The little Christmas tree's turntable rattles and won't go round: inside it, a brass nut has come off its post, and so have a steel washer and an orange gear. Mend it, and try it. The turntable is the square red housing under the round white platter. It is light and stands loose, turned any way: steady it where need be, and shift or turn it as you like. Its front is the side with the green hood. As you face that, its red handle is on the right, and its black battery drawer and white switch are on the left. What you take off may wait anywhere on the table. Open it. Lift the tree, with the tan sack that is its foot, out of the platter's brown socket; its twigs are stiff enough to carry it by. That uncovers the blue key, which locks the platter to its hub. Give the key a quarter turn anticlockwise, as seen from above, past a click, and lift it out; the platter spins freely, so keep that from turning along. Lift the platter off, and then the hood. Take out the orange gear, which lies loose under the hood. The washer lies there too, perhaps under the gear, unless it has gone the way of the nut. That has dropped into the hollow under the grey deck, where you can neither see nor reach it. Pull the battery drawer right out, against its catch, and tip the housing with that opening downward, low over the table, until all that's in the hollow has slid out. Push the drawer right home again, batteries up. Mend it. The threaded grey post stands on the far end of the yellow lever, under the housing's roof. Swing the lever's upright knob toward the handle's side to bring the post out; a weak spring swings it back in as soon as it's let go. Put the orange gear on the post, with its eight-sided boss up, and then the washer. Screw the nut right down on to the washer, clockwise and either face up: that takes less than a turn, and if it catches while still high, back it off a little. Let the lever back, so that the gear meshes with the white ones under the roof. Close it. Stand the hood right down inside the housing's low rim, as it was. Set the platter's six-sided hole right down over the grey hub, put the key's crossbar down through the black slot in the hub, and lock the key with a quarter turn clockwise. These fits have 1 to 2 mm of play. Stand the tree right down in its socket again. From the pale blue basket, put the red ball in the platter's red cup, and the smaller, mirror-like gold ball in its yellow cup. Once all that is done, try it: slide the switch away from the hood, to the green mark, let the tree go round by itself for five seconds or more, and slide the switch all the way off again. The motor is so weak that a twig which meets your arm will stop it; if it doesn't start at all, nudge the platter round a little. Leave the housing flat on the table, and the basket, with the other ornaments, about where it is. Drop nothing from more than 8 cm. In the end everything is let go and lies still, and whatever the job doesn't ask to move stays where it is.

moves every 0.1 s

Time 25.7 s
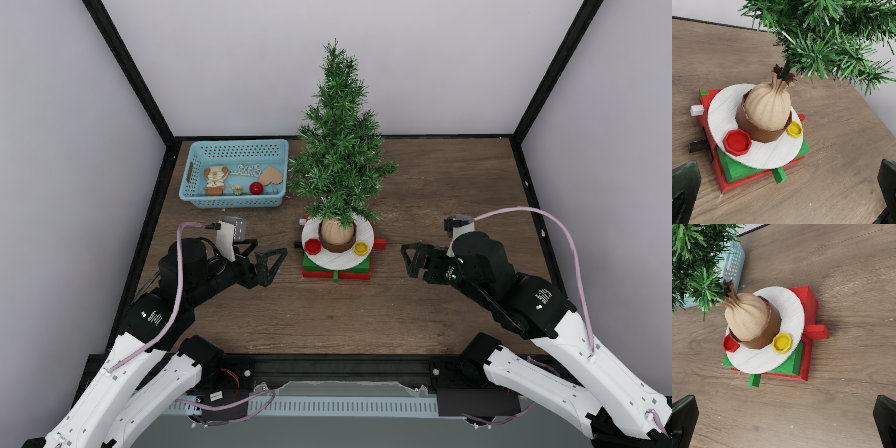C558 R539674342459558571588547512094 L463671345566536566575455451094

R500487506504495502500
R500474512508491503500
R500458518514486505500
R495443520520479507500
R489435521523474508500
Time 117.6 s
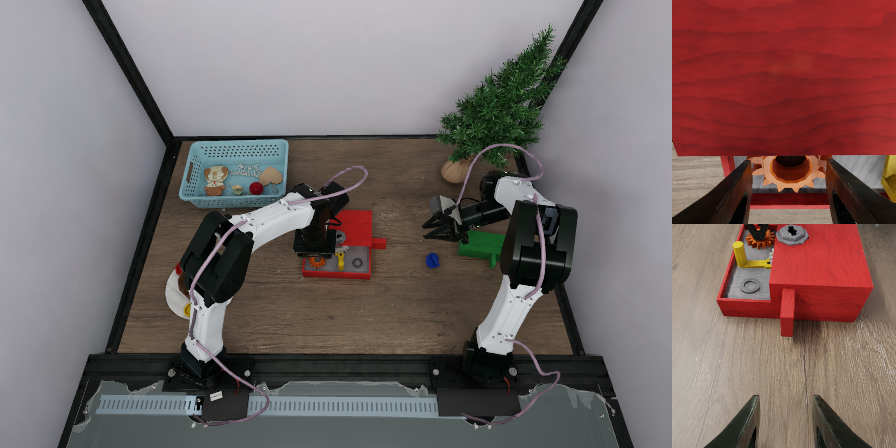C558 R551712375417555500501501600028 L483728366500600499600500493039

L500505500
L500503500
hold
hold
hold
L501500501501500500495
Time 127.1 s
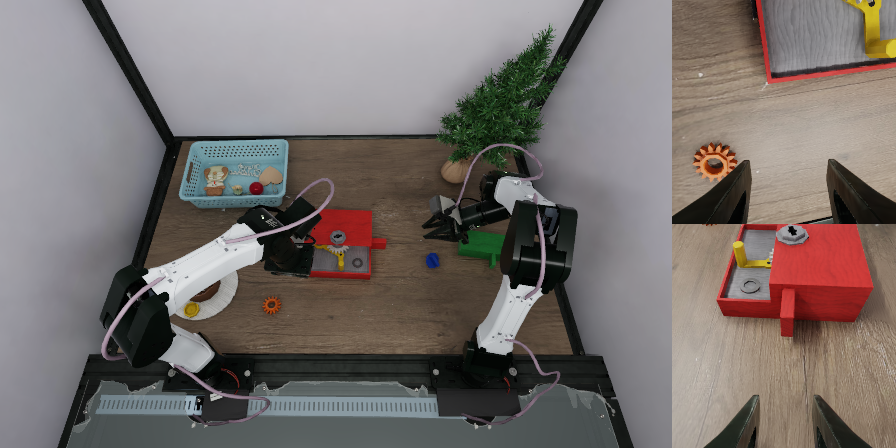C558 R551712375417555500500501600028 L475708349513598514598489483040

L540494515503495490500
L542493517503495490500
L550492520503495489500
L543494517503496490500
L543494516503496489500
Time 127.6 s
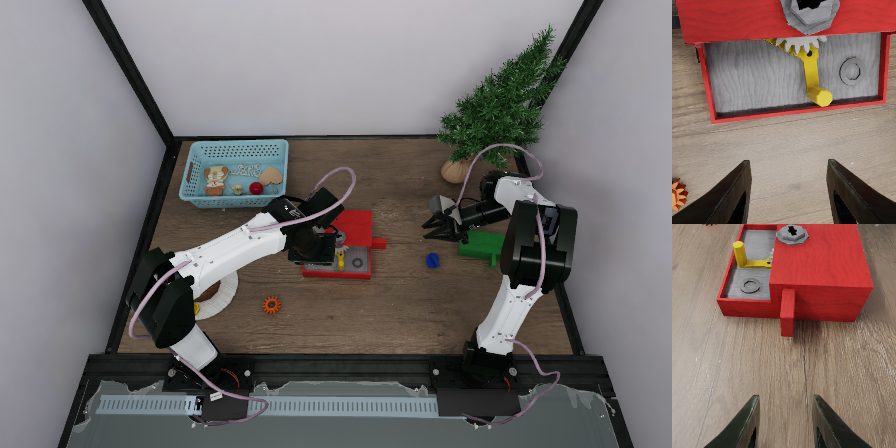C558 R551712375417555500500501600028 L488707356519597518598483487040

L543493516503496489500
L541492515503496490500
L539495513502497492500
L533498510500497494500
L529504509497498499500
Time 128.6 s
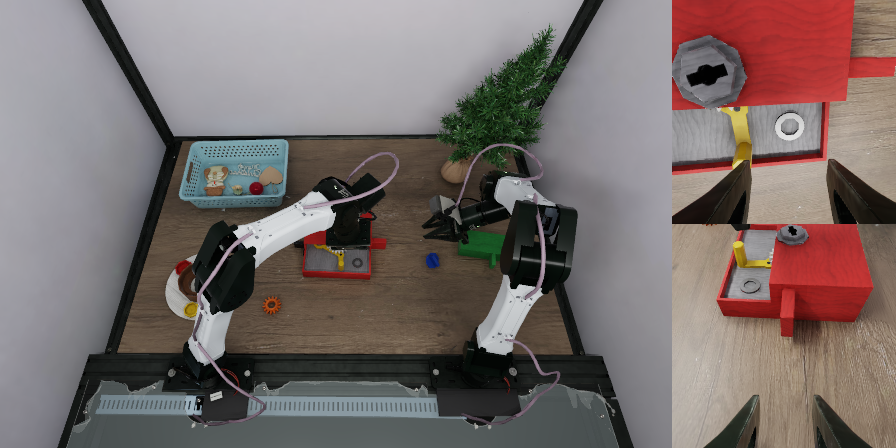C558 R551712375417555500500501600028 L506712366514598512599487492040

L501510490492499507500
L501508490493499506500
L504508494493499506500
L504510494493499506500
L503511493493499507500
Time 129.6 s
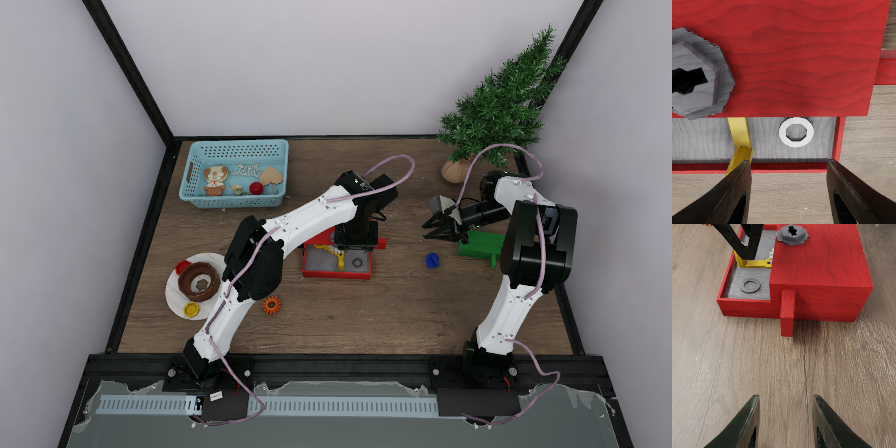C558 R551712375417555500500501600028 L508718366501600501600499493040

L502500493
L502501493
L502502494
L502502495
L501502497
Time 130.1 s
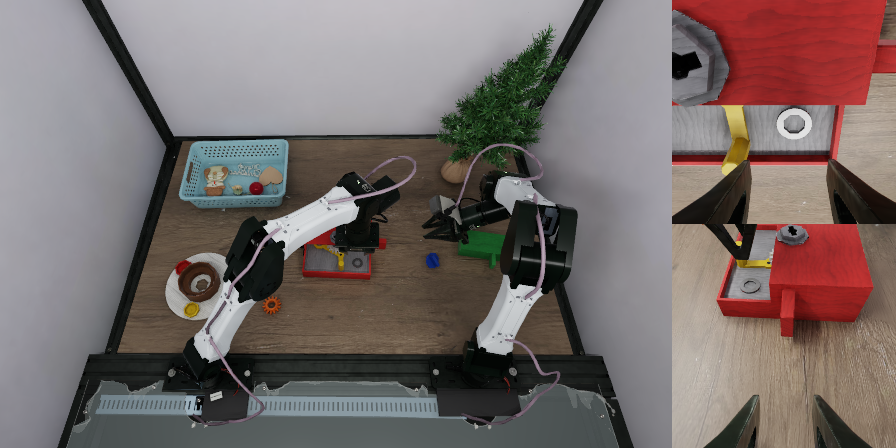C558 R551712375417555500500501600028 L508718364500600500600500494040

hold
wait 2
L500504500
L502508500
L502513500
L503517499
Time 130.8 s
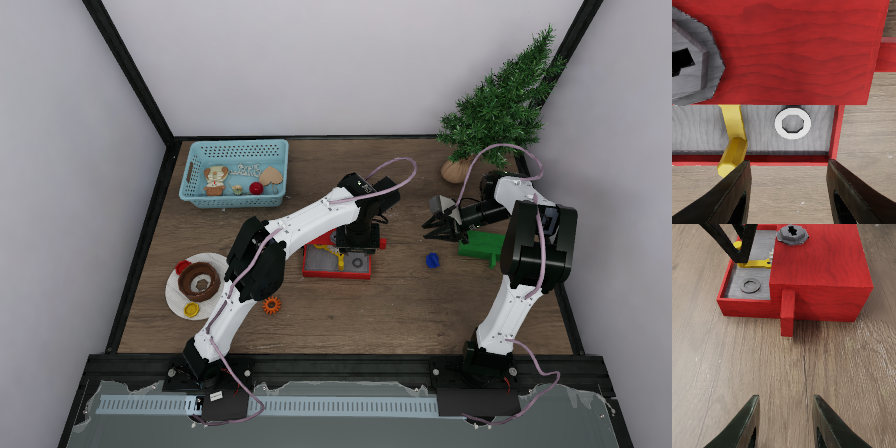C558 R551712375417555500500501600028 L508719364500600499600500494040

L502520499
L502520500
L501518500
L502513501
L502512501
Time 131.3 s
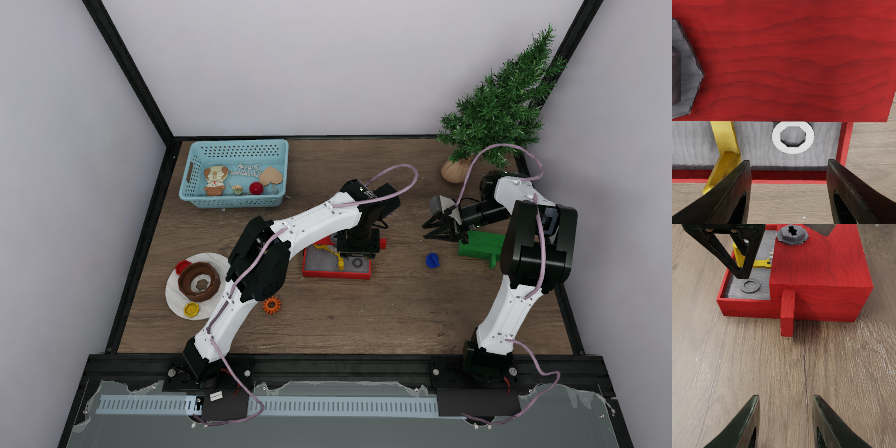C558 R551712375417555500500501600028 L509724364499600498600501494040

L502512501
L501515500
L500516500
L500513500
L500510500
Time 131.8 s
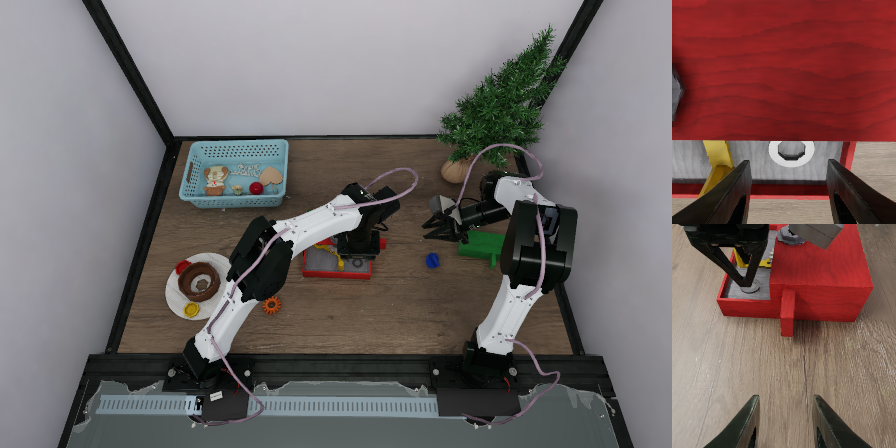C558 R551712375417555500500501600028 L509727364500600498600500494040

L500507500
L500506500
L500505500
L500504499
L499504499
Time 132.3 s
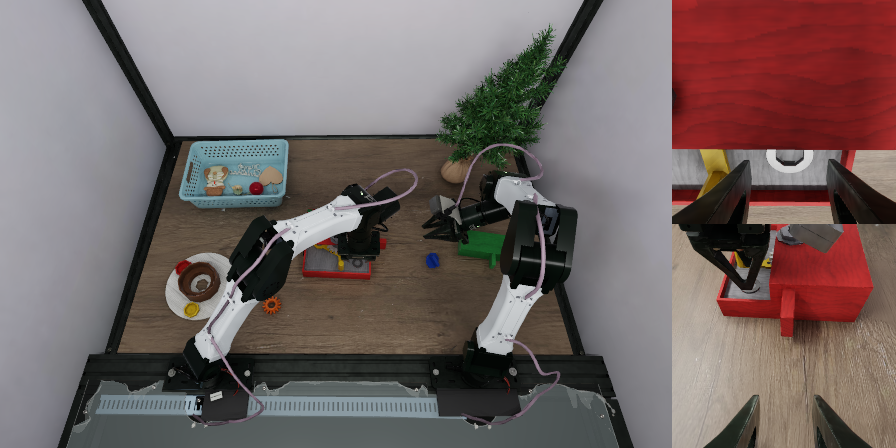C558 R551712375417555500500501600028 L509728364500600499600500494040

L499503499
hold
L501498501
L501498501
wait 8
L501499500501500500500
hold
hold
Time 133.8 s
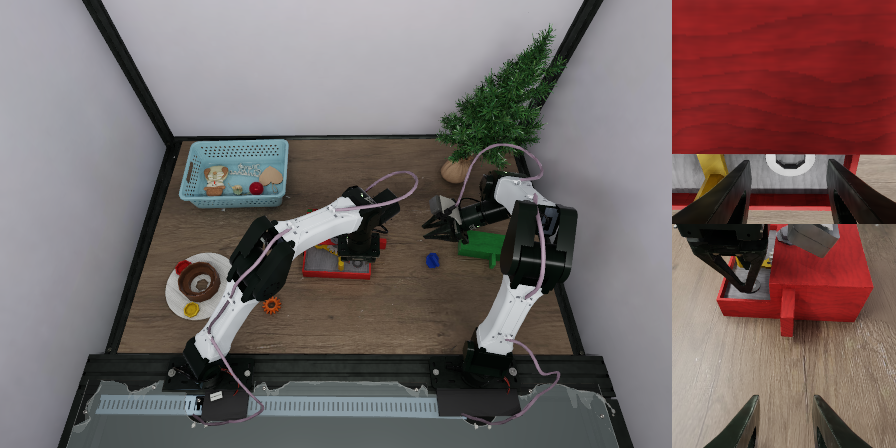C558 R551712375417555500500501600028 L509729363500600498600500494040

L501500501
L500501502
L500503502
L500504502
L500506502
L500507502
L499508501
L498510501
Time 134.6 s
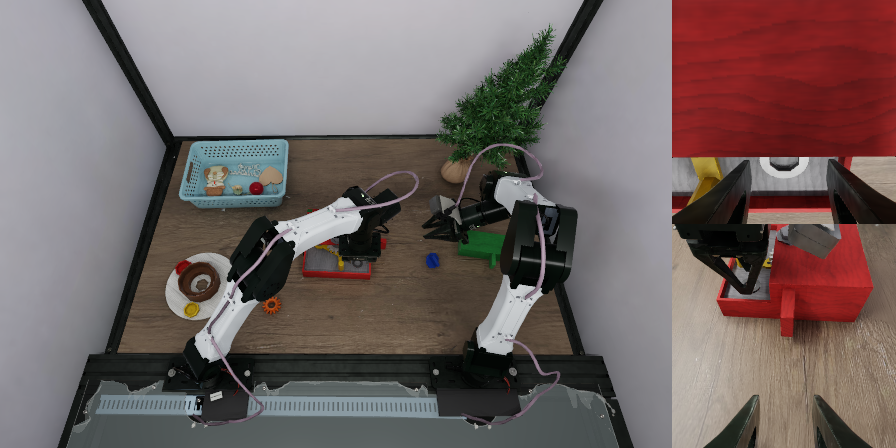C558 R551712375417555500500501600028 L510729364501600499600499494040

L498511500
L497513499
L496512499
L495512498
L495511498
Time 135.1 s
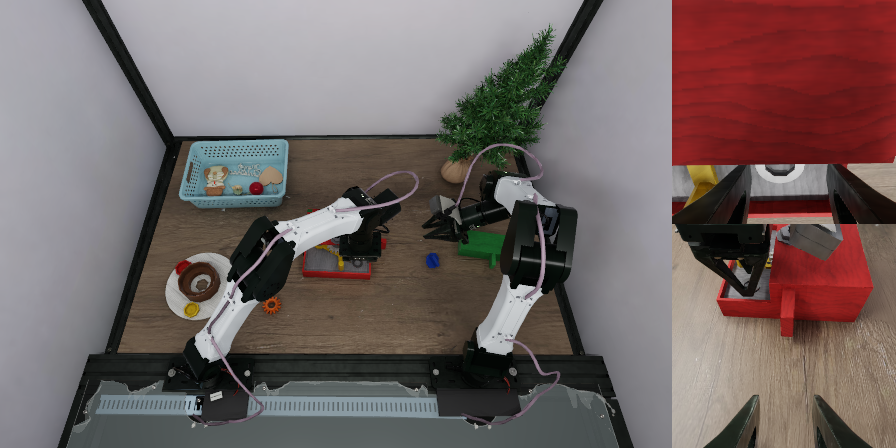C558 R551712375417555500500501600028 L511729364502600500600498494040

L495511498
L495511498
L496509499
L498506500
L498503500
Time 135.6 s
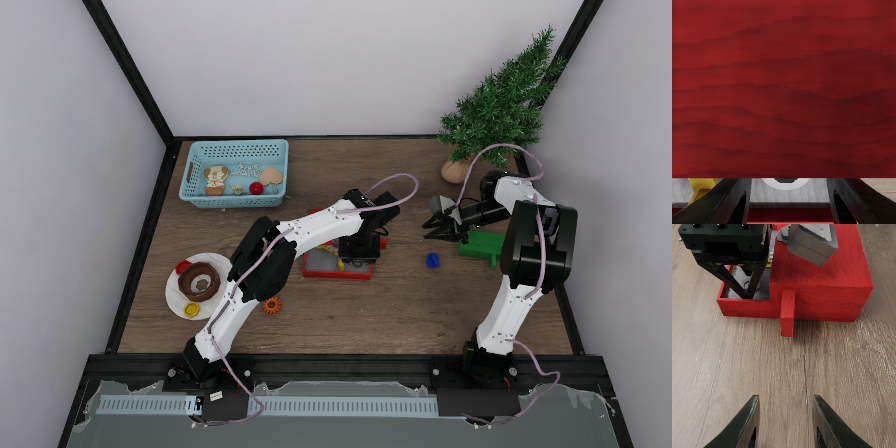C558 R551712375417555500500501600028 L510731364500600499600500494040

L499503500
L498503500
L499503500
L499503500
L499503500
L498503500
L499503500
L499503500
L499503500
L499503500500500500460
L499503500500500500460
L499500500500500500474
L499500498500501500474
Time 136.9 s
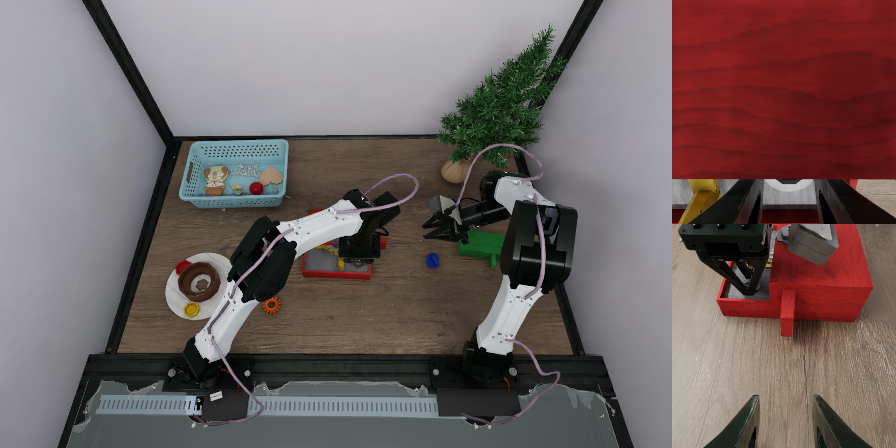C558 R551712375417555500500501600028 L510731364500600500600500494027

L498500499500501500474
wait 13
L498493499
L498485499
L498470499500500500490
L498454499501500498490
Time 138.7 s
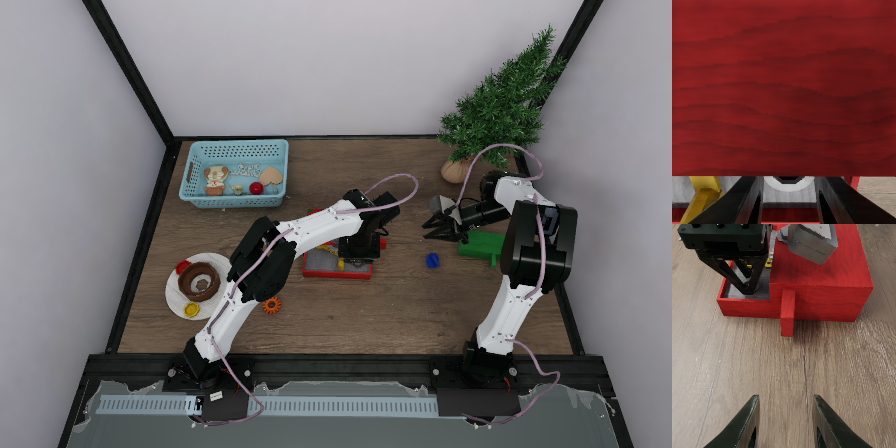C558 R551712375417555500500501600028 L509730364500600500600500494027

L500442501507501491490
L503435502512501484490
L503430502516501479490
L507427505520501474490
L508432509520501473490
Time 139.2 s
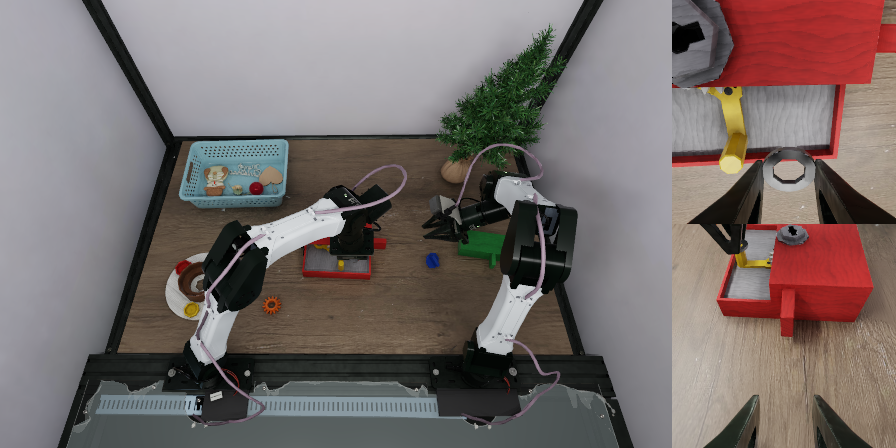C558 R551712375417555500500501600028 L507717361512599509599489494027

L506440510519501475490
L499450512515502480490
L492456514512503484490
L479463516507504490490
L469469514504505494490
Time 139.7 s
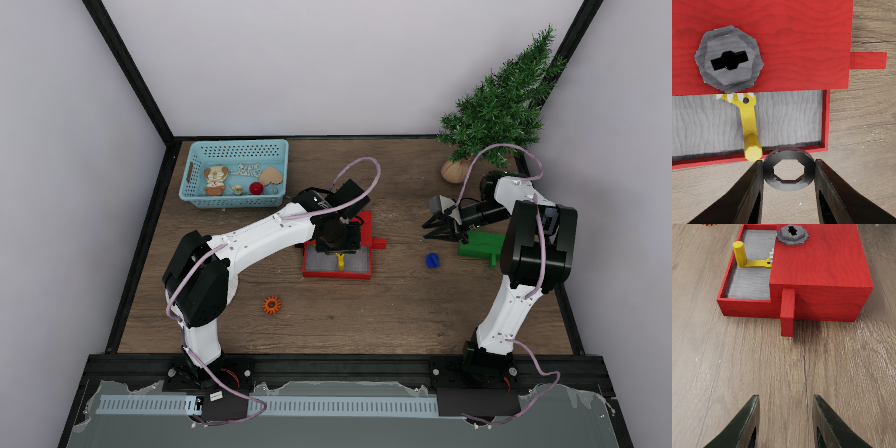C558 R551712375417555500500501600028 L501709364524595520597477493027

L463473511502507497490
L459476506500508499490
L457477502499509501490
L469477499499509500490
L468478498499509500490
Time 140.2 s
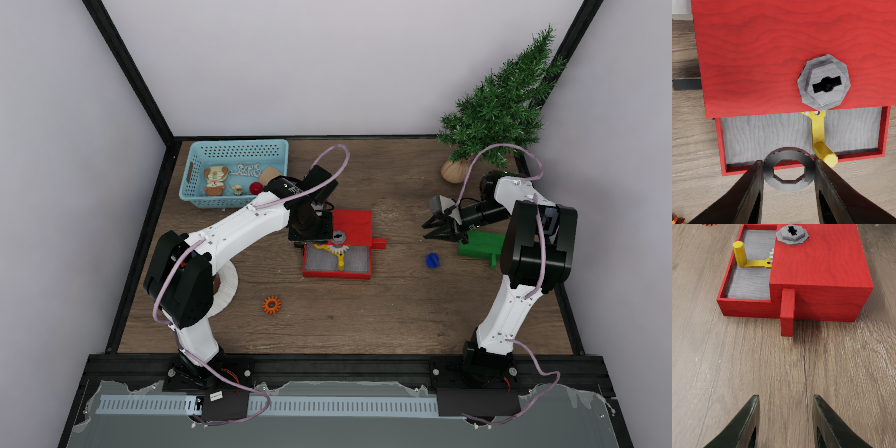C558 R551712375417555500500501600028 L485708369519596518598482491027

L466479498498509500490
L459480499498509501490
L467479499499508500490
L467480497499509500490
L467480497498509500490
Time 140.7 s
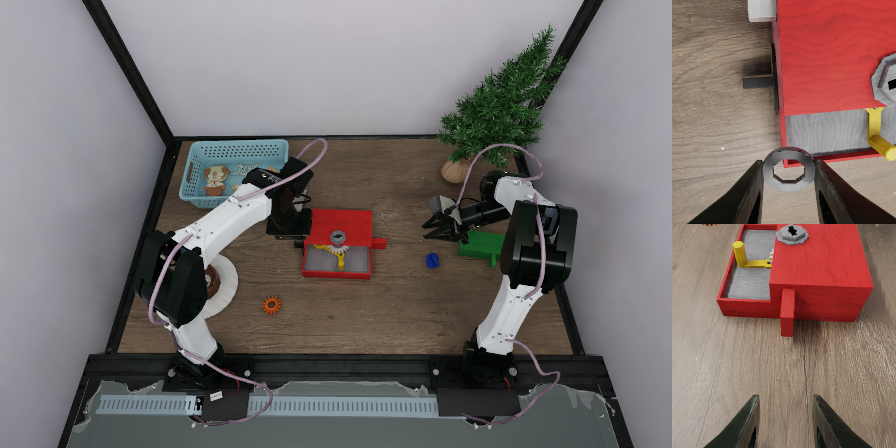C558 R551712375417555500500501600028 L471708371514598512598488488027

L460481498498509501490
L467480499499507500490
L468480498499508500490
L467480498499509501490
L460480501499509502490
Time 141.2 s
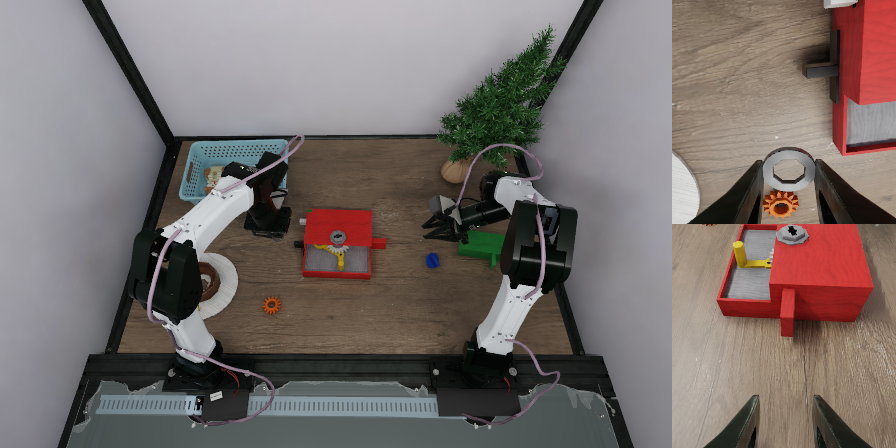C558 R551712375417555500500501600028 L457709373509599506598492485027

L467480501500507501490
L468480502500508501490
L467480504500509502490
L463480506500508503490
L463482508501507503490
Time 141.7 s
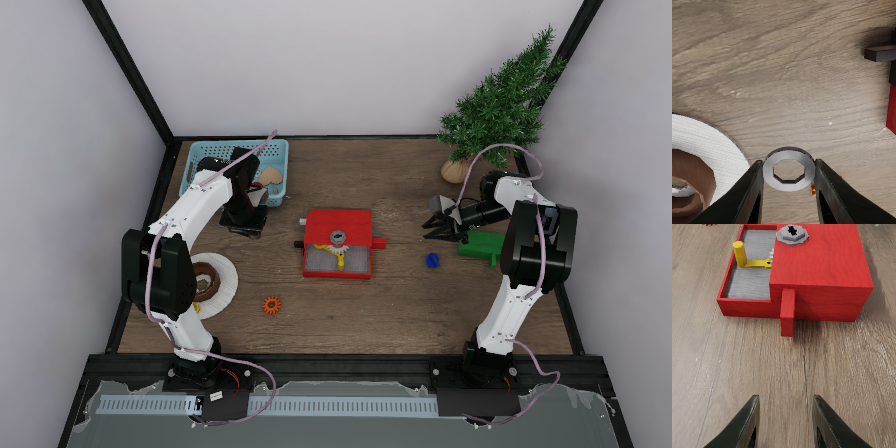C558 R551712375417555500500501600028 L442708374505600501598496482027

L468485507500507503490
L476492505500507502490
L480496506501507502490
L487503506502506501490
L492509504502505500490
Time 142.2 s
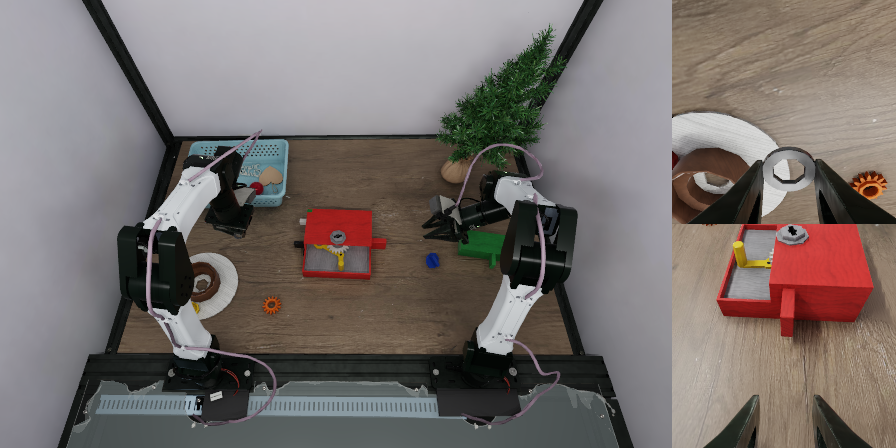C558 R551712375417555500500501600028 L433711375500600499597499478027

L496520503502504499490
L498527504502503499490
L499530507503502498490
L500529510505502498490
L501517512506502498490
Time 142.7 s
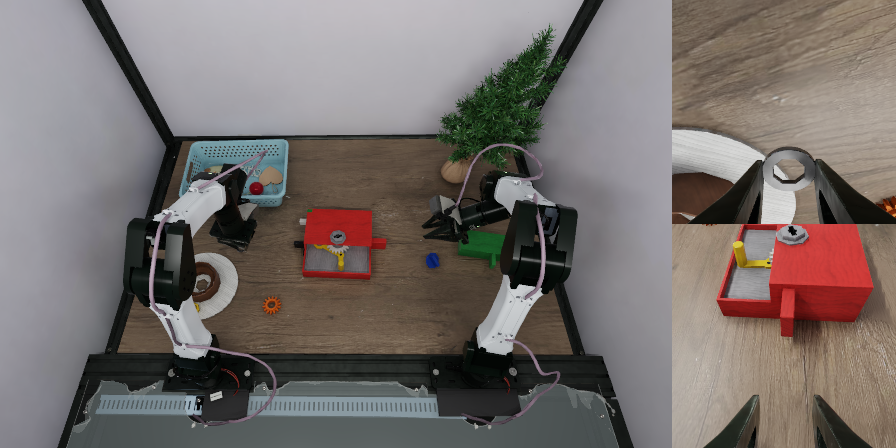C558 R551712375417555500500501600028 L432725373499600495597499476027

L502513512506502498490
L502509513506502498490
L502511510505502498490
L501509508504502498490
L502506508504502498490
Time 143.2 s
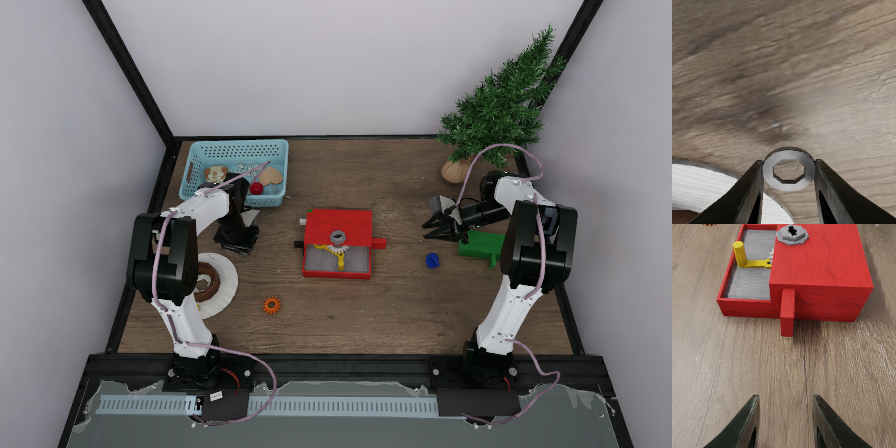C558 R551712375417555500500501600028 L432732373500600497597500476027

L502502509504502498490
L502502509504502498490
L502502507503502498490
L502499506503502498490
L502499506502502498490
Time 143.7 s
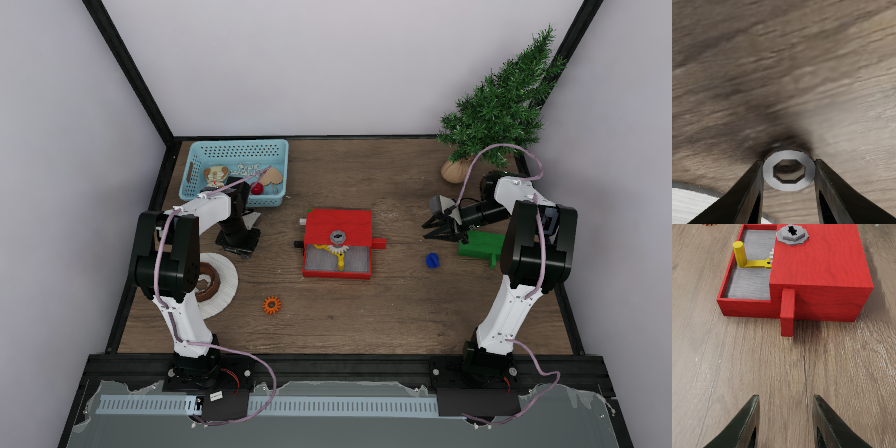C558 R551712375417555500500501600028 L432736374500600498597500476027

L502499506503502498490
L502498506502502498490
L502496505502502498490
L502493506502502498490
L502493506502502498490
L502493506502502498490
L502493506502502498490
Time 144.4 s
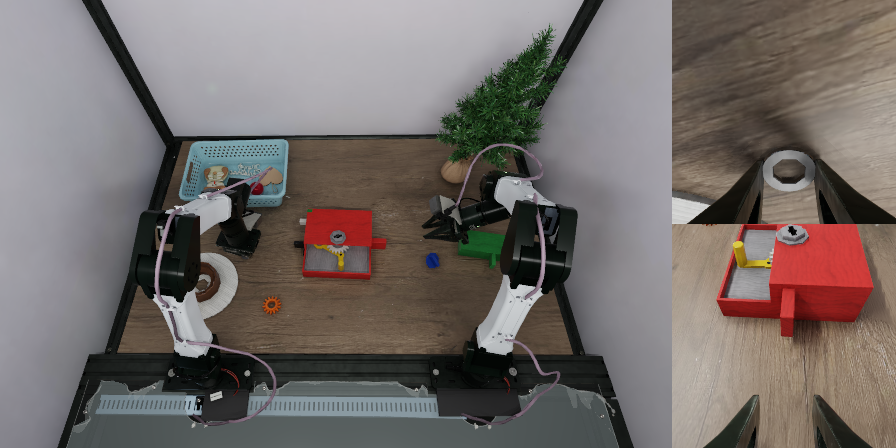C558 R551712375417555500500501600028 L432737374500600499597500476027

L502493506502501498490
L502494506
L502494506
L501494506
L502494505
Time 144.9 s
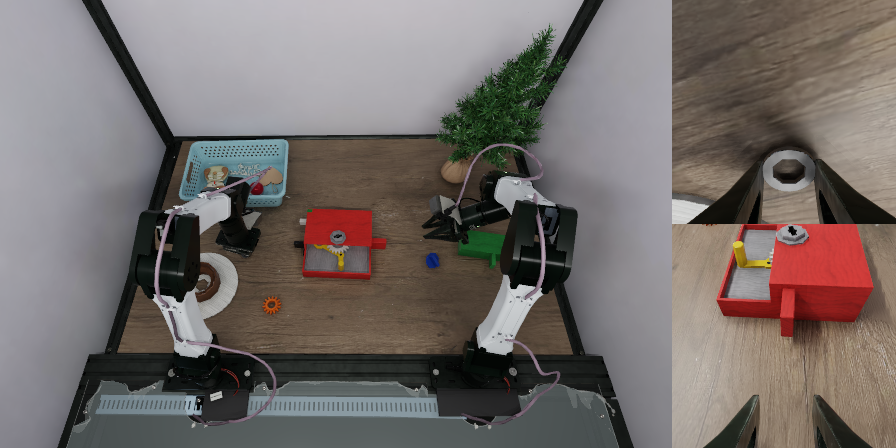C558 R551712375417555500500501600028 L432736375500600500597500475027

L502496502
L502498500
L501498499
L501498499
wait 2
L500499500501500500514
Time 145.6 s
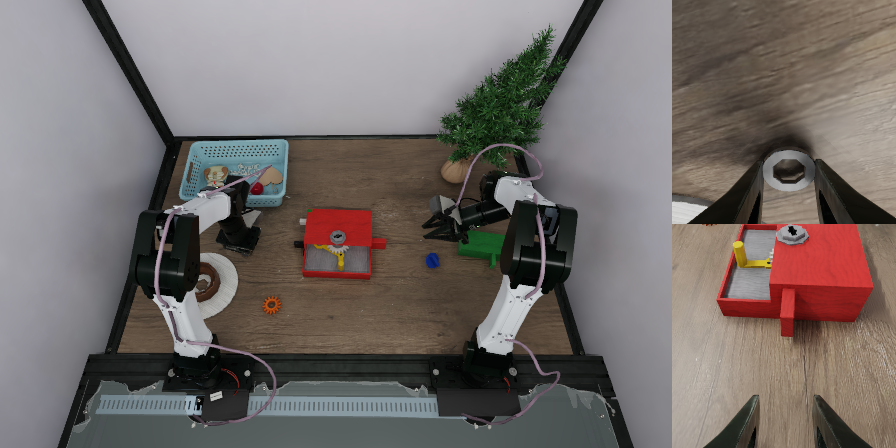C558 R551712375417555500500501600028 L432736376501600500597499475027

L500499500501500500514
L500499500501500500513
hold
hold
hold
hold
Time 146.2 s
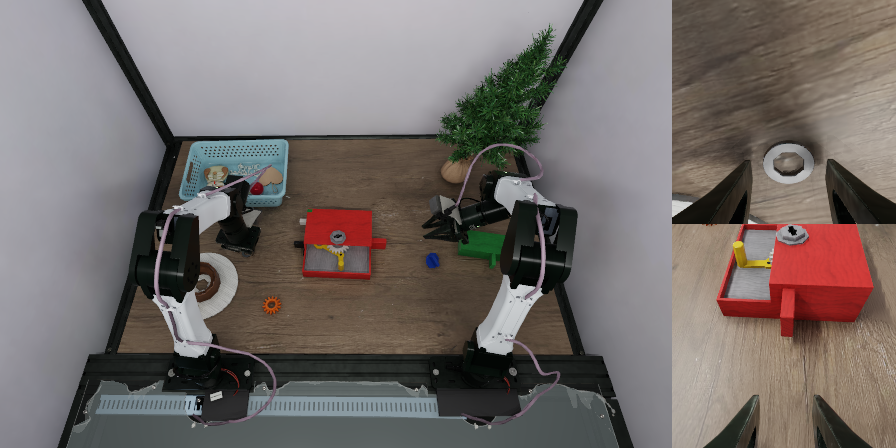C558 R551712375417555500500501600028 L432736376501600501597499475039

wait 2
L500501498
L500502498
L500502498
L500502498
L500502498
L500502498
L500501498
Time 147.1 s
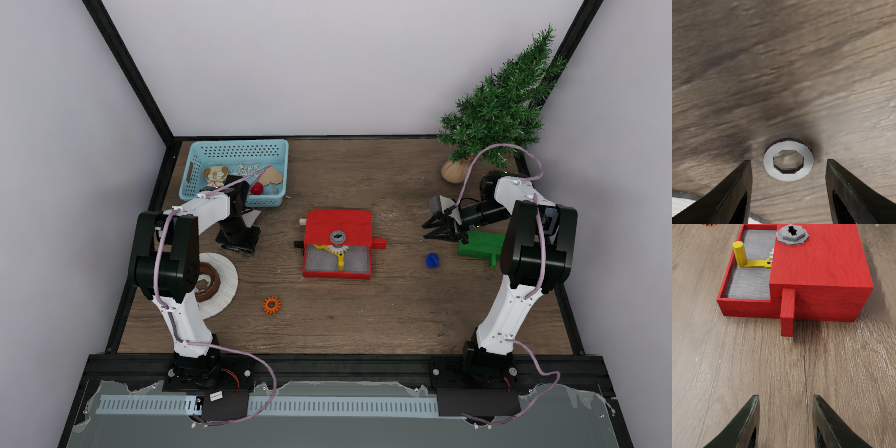C558 R551712375417555500500501600028 L432735376501600501597499475039

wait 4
L500489500
L499477500
L500470500
L500466503
L502470506503504498500
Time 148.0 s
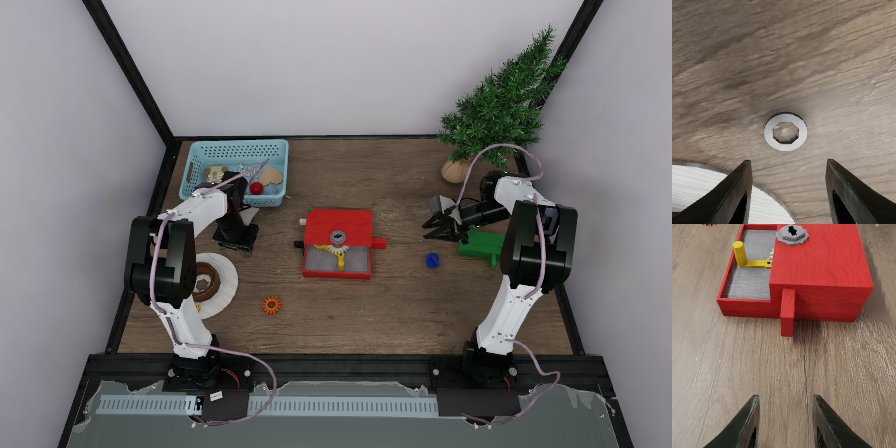C558 R551712375417555500500501600028 L432729375501600501597499475039

L504476505504507495500
L508483504506513491500
L511486506509518488500
L513490506511521486500
L515494506512523484500
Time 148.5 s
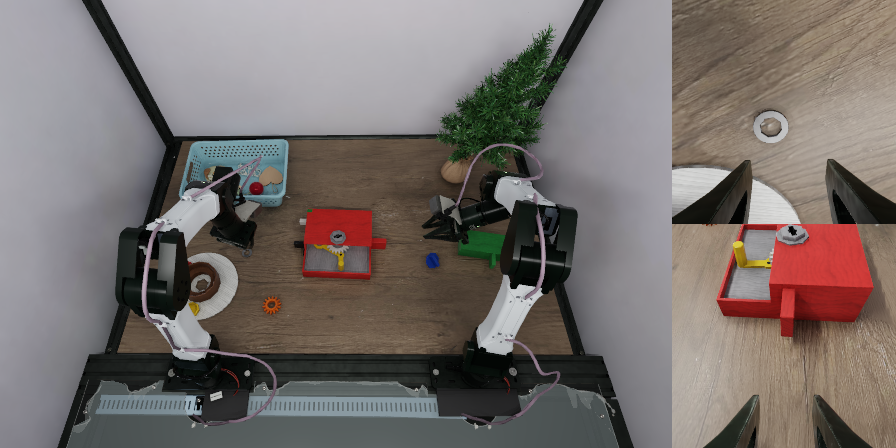C558 R551712375417555500500501600028 L435723375512599507592492461039

L517496508512524483500
L518495511513525483500
L519494511514526482500
L520494510515526482500
L520493510516526482500
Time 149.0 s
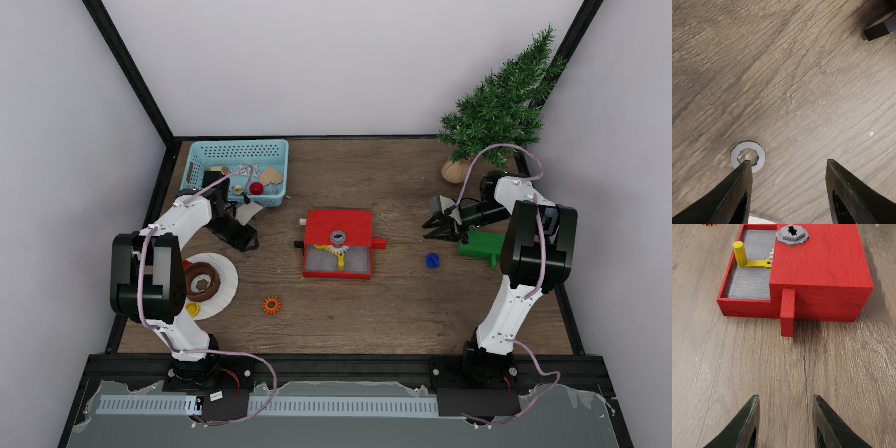C558 R551712375417555500500501600028 L440723375533594512576482437039

L521493510516526481500
L522493510516526481500
L522495509516526481500
L523499508515526481500
L523503506514526481500
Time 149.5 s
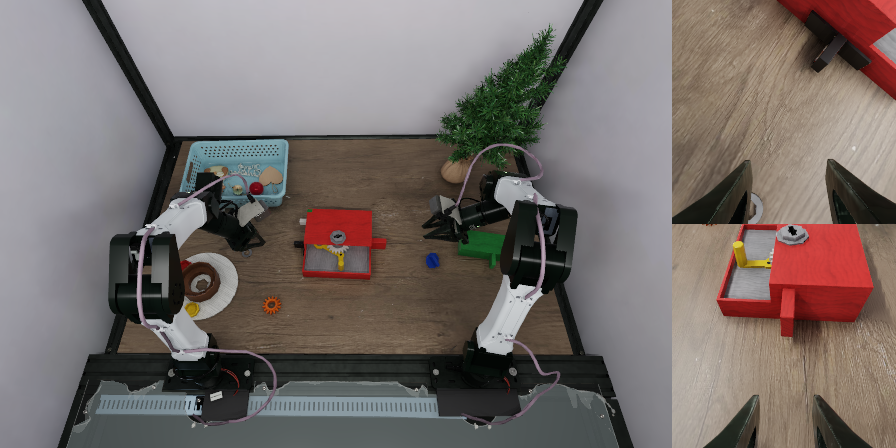C558 R551712375417555500500501600028 L446720377553583515552482416039

L523507506513525480500
L523508506513525480500
L524507506513525480500
L525506506514525479500
L524504508514524480500
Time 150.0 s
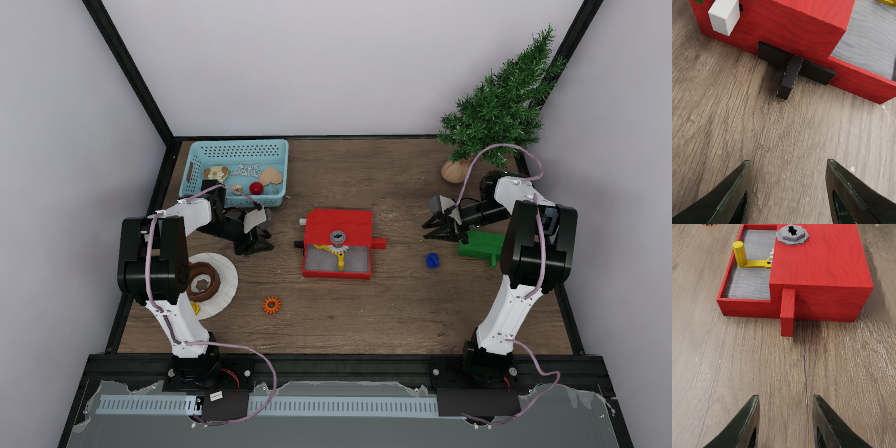C558 R551712375417555500500501600028 L452725376571571506524484404039

L522500512514521481500
L520497512513518483500
L516495509510513486500
L514496505507511487500
L513497504506510488500
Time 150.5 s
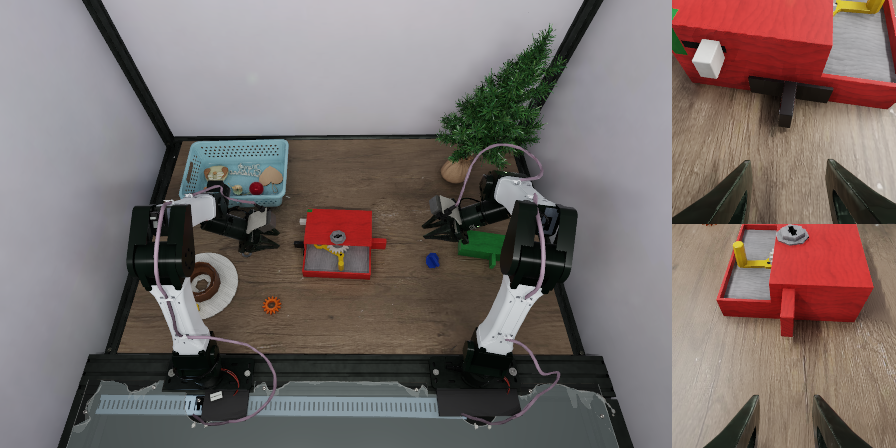C558 R551712375417555500500501600028 L456726379579561501505495400039

L514499505505511488500
L515500504505511488500
L514499504504510488500
L512498502502507490500
L509497502501505492500
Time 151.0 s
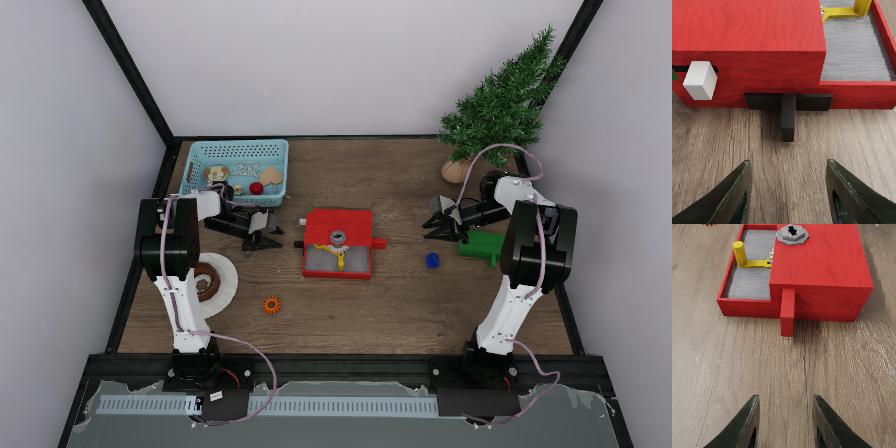C558 R551712375417555500500501600028 L458727379583555496495501400039

L507496502500503493500
L507496502499502494500
L507497502499501494500
L506498502498501494500
L505498502498501495500
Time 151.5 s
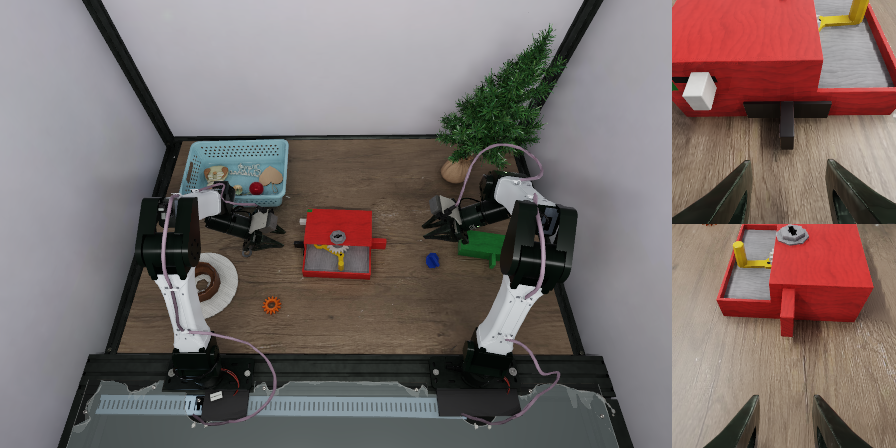C558 R551712375417555500500501600028 L459726379585552495494501400039

L503499502499501497500
L502498500
hold
hold
hold
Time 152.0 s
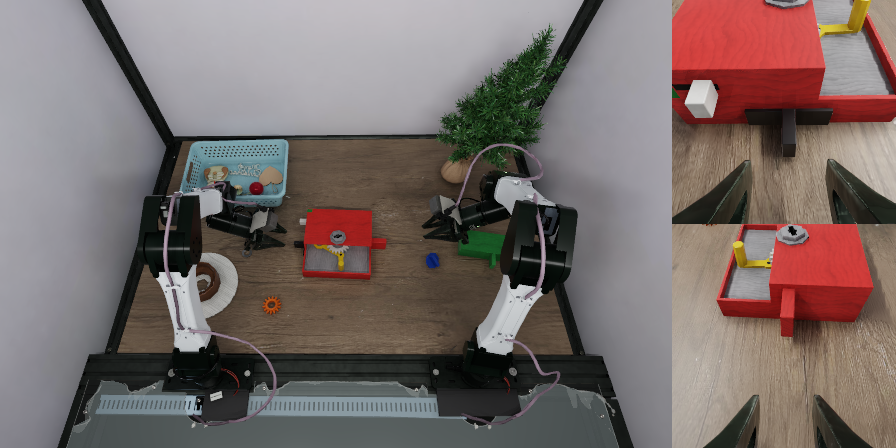C558 R551712375417555500500501600028 L460726380586550494493501400039

hold
L508504500500500500490
L516508499500500500490
L518510499500500500493
L518512498
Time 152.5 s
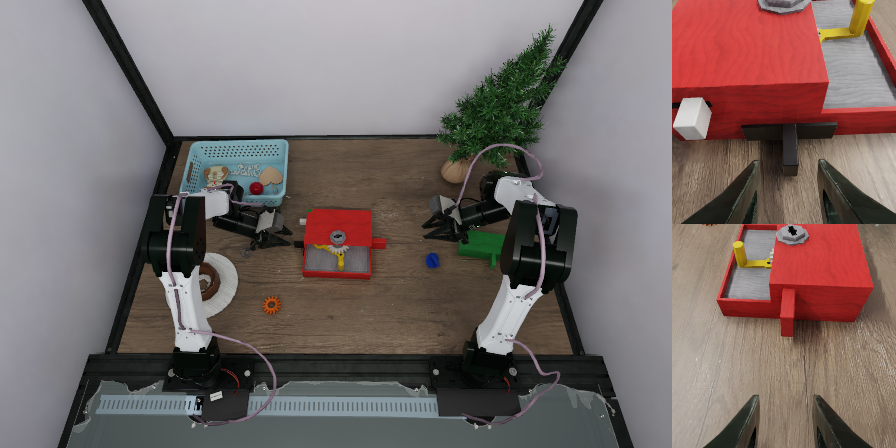C558 R551712375417555500500501600028 L465727379586550492490502401030

L513512498
L510511500499497500500
L509510499499497500500
L508509499
L506507499
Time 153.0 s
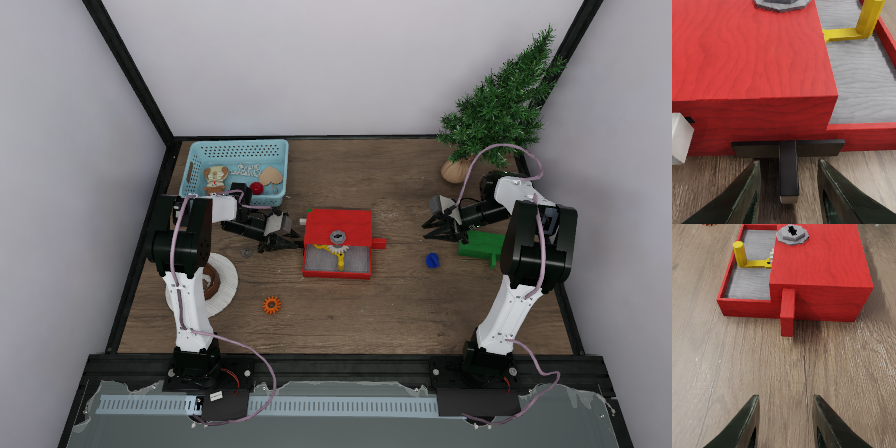C558 R551712375417555500500501600028 L469730379586550493491501400030

L505507500
L506507499
L506507498
L504507497
L501506498
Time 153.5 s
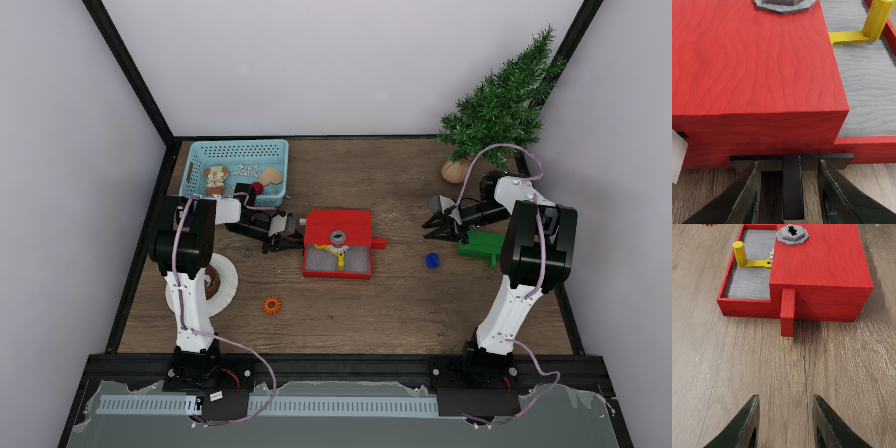C558 R551712375417555500500501600028 L471731379586550493491502400030

L499505499
L499505498
L499505497
L498504497
L499503499
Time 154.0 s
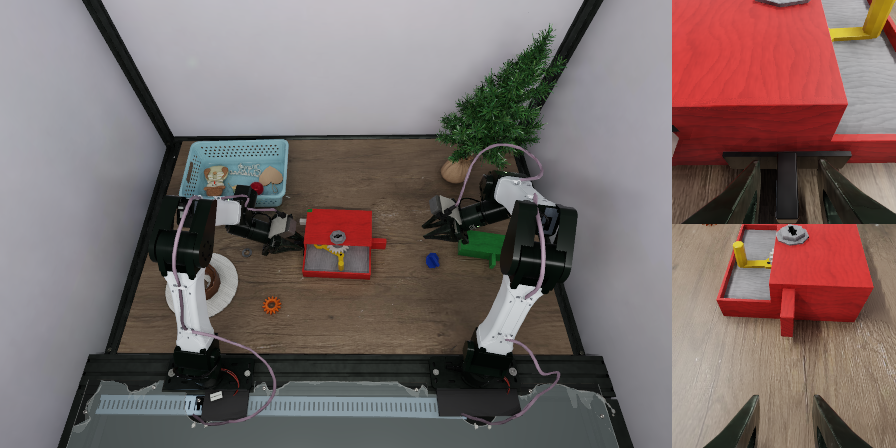C558 R551712375417555500500501600028 L471732378586550493492500400030

hold
hold
hold
hold
hold
L499500499500500500495
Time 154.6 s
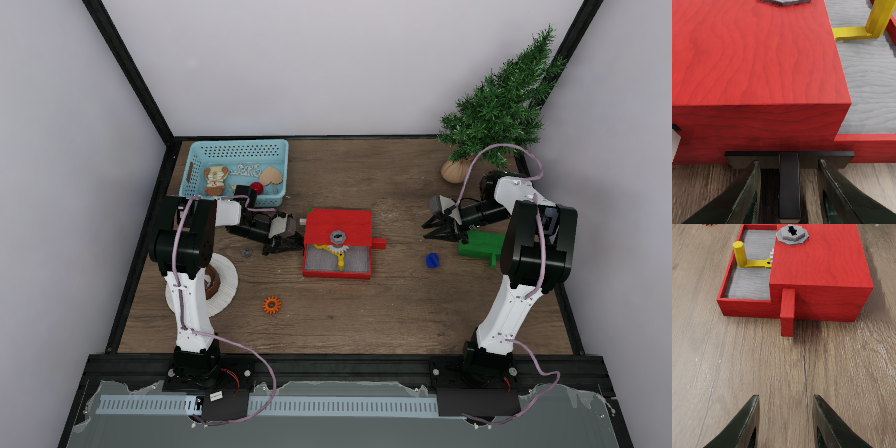C558 R551712375417555500500501600028 L471732379586550494493500400029

L500500499500500500495
L500500500500500500492
L500499500500500500492
L500499501500500500492
L500499501500500500492
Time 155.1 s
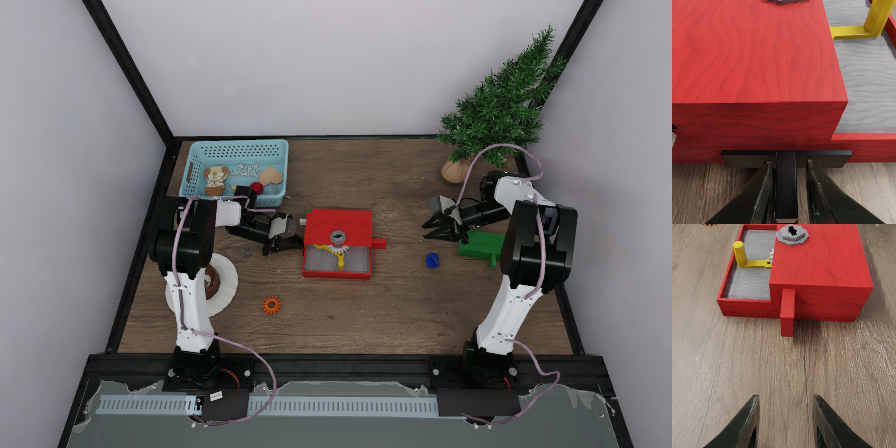C558 R551712375417555500500501600028 L471732378586550494493500400017

L500499501500500500492
L500499501500500500493
L500499501500500500495
L500499500500500500495
L500499500500500500495
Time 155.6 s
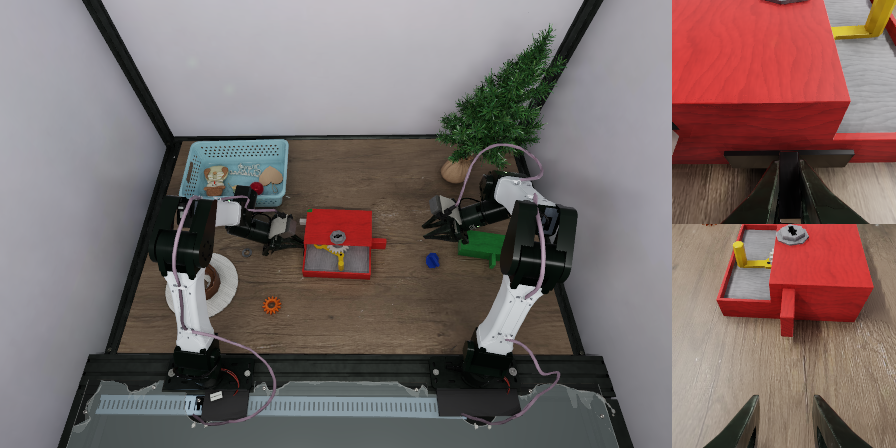C558 R551712375417555500500501600028 L471732379586550494493501400010

L500499501500500500495
L500499501500500500506
hold
hold
hold
R492505500500500500506
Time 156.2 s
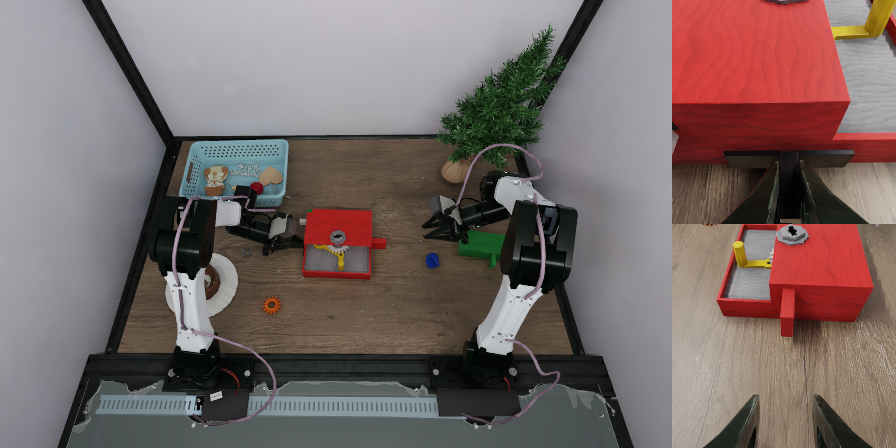C558 R551712375417555500500501600029 L471732379586550494493501400010

R485509500500500500506
R477514500
R476514502
R479511506503502501500
R484506508504503501500
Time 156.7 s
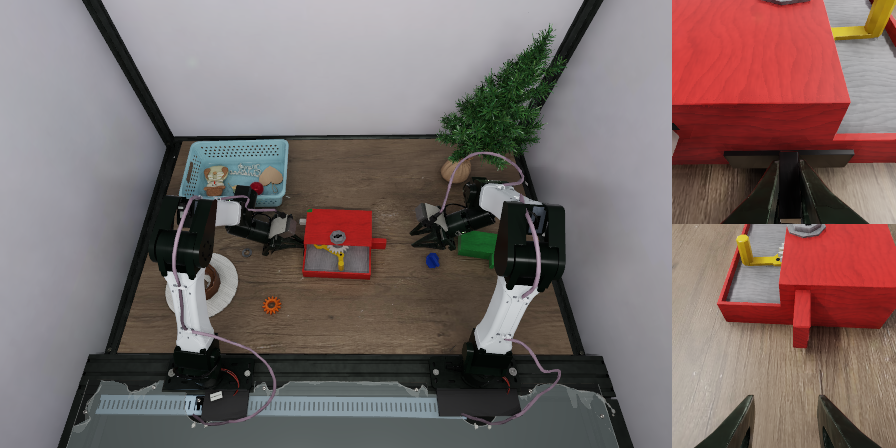C558 R544719373417556496498504600034 L471732379586550494493500400010

R488502509504503501500
R489499509504503502500
R490497508504502502500
R490497506504502502500
R489497505504501502500
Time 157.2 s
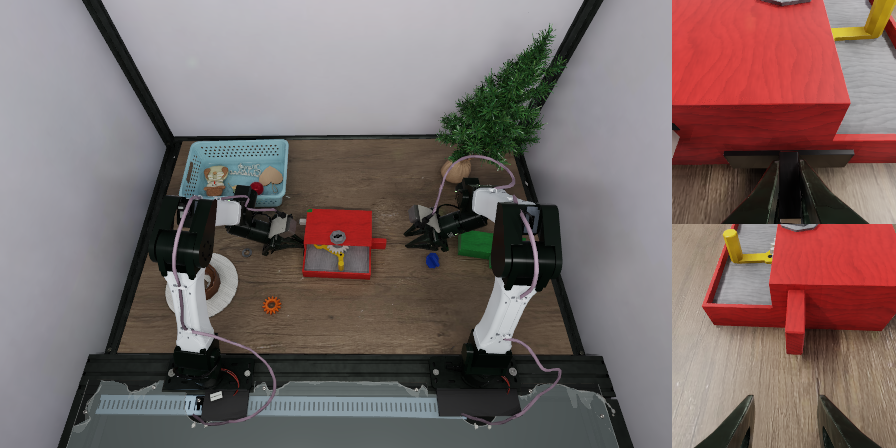C558 R540721374418557498500504600034 L471732379586550494493500400010

R489498504504501502500
R490497505504501502500
R493495505504501503500
R495493505504501503500
R497493505504501503500
